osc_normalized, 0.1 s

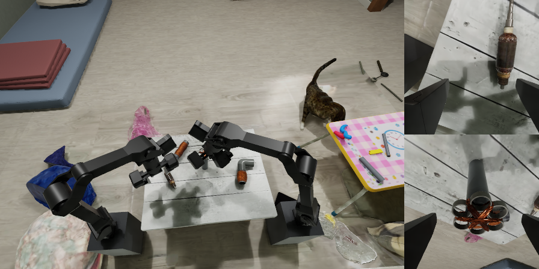R 251 -16 147, 28 21 -94, -60 80 0, 86. L 175 189 102, 0 1 -100, 46 -89 -1, 69. Camera -167 13 902, 56 -2 -83, -6 -100 -1

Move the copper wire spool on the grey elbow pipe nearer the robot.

[-0.021, -0.010, 0.024, 0.000, 0.000, 0.000, -0.99, 0.000, 0.000, 0.000, 0.000, 0.000, 0.000, -0.63]
